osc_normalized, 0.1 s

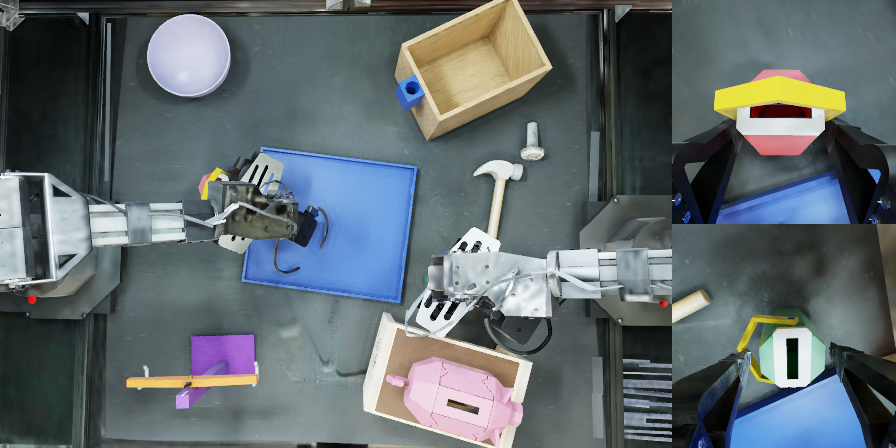R -38 -158 65, -10 -16 -98, -84 54 0, 59. L 107 201 26, 23 54 -81, 92 -40 0, 60. Camera 0 -8 853, 7 3 -100, 1 -100 -3

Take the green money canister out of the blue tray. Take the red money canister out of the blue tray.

[-0.012, -0.012, 0.119, 0.003, 0.009, -0.047, -1.00, -0.020, -0.039, 0.065, -0.006, 0.002, 0.001, -0.96]
